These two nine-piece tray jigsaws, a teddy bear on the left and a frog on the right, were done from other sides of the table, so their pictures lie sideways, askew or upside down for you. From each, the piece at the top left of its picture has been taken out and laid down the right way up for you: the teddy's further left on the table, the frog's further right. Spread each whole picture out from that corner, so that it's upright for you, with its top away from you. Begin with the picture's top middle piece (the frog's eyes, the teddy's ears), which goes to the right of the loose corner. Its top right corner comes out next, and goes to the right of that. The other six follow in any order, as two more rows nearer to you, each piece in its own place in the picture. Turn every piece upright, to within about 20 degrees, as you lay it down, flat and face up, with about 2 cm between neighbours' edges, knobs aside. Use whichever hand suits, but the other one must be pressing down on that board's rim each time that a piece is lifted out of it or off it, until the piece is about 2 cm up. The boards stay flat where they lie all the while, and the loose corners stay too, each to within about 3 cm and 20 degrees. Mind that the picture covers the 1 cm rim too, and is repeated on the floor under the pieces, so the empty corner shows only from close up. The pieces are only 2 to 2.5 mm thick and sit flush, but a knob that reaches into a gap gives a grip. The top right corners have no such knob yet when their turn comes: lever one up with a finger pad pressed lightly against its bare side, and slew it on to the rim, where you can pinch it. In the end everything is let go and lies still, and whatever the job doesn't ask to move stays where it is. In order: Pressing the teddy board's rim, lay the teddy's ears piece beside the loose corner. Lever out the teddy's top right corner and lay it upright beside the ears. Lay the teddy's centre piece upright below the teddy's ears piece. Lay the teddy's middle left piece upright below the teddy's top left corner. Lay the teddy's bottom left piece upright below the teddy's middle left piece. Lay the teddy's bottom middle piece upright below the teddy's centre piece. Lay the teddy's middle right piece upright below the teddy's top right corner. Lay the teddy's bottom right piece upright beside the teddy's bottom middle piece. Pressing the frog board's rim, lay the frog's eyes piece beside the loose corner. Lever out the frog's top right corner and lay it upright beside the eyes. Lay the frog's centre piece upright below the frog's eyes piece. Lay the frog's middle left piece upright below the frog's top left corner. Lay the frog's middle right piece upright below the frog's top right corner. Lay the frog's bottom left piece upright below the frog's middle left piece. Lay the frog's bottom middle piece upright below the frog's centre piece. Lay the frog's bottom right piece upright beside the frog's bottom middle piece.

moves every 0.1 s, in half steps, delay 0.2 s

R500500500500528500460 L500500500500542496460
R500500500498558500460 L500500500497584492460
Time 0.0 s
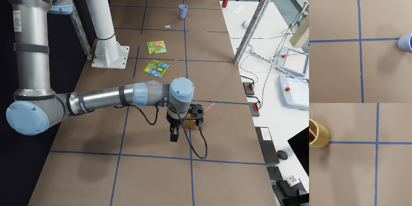C554 R522685350497600500493500400089 L549686744498600491489491401089

R500500500498584500460 L500500500497622490460
R500500500496602500490 L500500500497648488490
R500500500496612500460 L500500500497662486460
R500498502496616500460 L500500500497668486460
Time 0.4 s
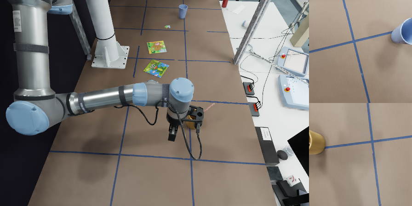C554 R522686350497600500474500403073 L549686744498600491462491408070

R500498502498590500460 L500500500497630488470
R500498502498562500460 L500500500497590492470
R502500500500534500460 L500500500500550496478
R502500500500516500467 L500500500500526498490
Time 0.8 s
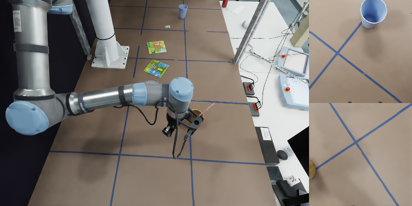C554 R522686350497600500435498424040 L549686744498600491414494449035

R500500500500508500482 L500500500500512498500
R500500500500504500491
R500500500500502500493
hold
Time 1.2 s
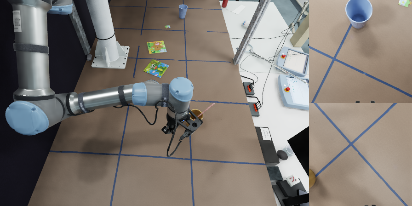C554 R522686350497600501427498432005 L549686744498600491407495464019

hold
hold
hold
L505502490502502502500
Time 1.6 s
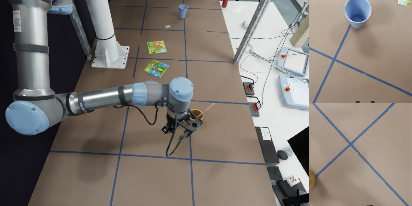C554 R522686350497600501426498432000 L549686744498600491406495465019

L521512457506516502500
L544526405510538505500
L565544337516564507500
L581566264520590507500
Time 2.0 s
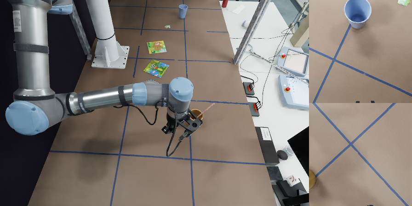C554 R522686350497600501427498432000 L550686743498600492406495467019

L565558295516576505500
L559576238516594505500
L539558297510570503500
L528578230510590505500
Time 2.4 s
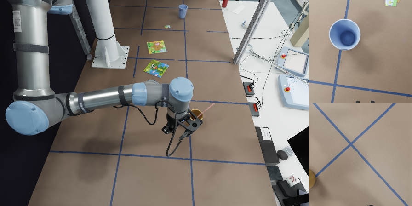C554 R522686350497600501427498432000 L558693721494600501400494495019

L516560286506570504500
L497580208506592504500
L491562270504572504500
L462580192502592504500
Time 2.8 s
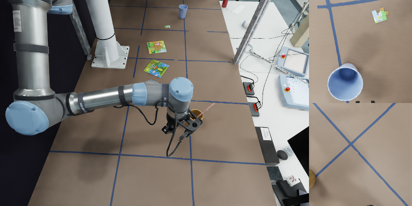C554 R522686350497600501427498432000 L562701693493599508404492528019

L462562258500570502500
L425576186496590502500
L434556258496568502500
L394564196492584501500
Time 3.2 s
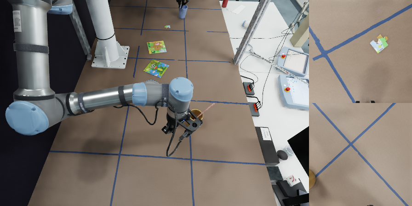C554 R522686350497600501427498432000 L560709661495599511419490558019

L412546267494564500500
L373548220490576501500
L398534288490558501500
L364532254488566501500
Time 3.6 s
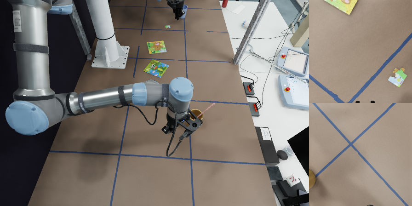C554 R522686350497600501427498432000 L550717629498599510441491580019

L394522317490550501500
L371518300488554501500
L369514310486552501500
L383508337488544503500
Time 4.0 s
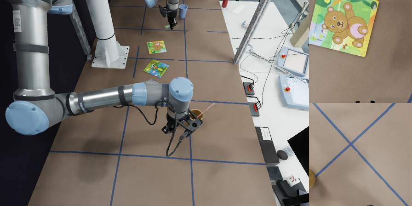C554 R522686350497600501427498432000 L536721602500600506463494593019

L414504383490532503500
L445502427494520500500
L469500460496510500500
L485500479
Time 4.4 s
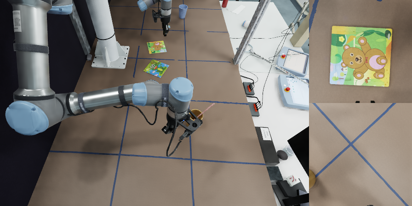C554 R522686350497600501427498432000 L522722583500600501481499598019

L493498488
L496498494
L498498496
hold
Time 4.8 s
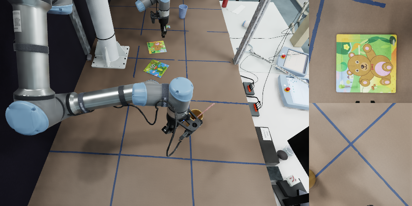C554 R522686350497600501427498432000 L520723579500600500483500599019

hold
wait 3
R519492581504498504500
R535478760517496515500
R535478758517496513500
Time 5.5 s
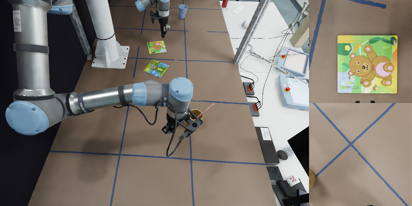C554 R522686350497600501427498432000 L519722579500600500484500599019

R527480721515496511500
R497472821521496521500
R489478753517498517500
R485482703513498515500
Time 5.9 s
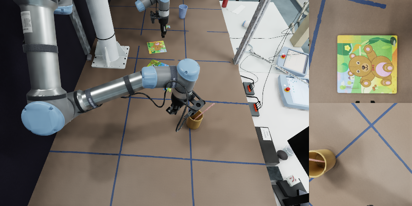C554 R527683376492599506428499431000 L519722579500600500484500599019

R470480706513498517500
R474486646509498511500
R479490608507498510500
R486494565504500506500
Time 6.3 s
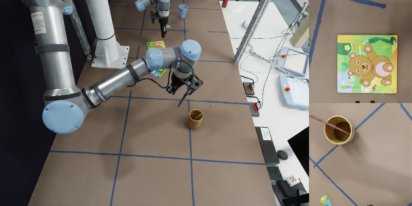C554 R525681404485598513429498430000 L519722579500600500484500599019

R492496535
R497498516
R499498508
R498500504
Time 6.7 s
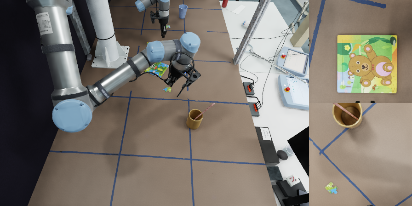C554 R523680414482597515429498429000 L519722579500600500484500599019

hold
hold
hold
R508504505
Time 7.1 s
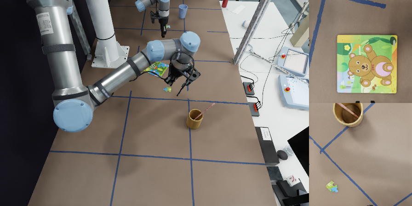C554 R523680415482597515429498430000 L519722579500600500484500599019

R528518526502498500500
R554538563504498500500
R585562609508496501500
R611588663512496503500
R625610720516496507500
R600592686513498507500
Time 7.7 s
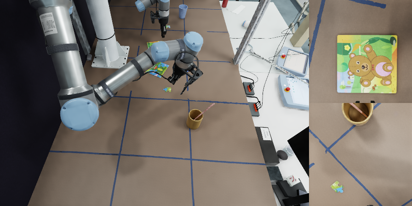C554 R528684422481597516430499429000 L519722579500600500484500599019

R595604728517496509500
R582612773519496513500
R561592726515496511500
R546602776519496515500
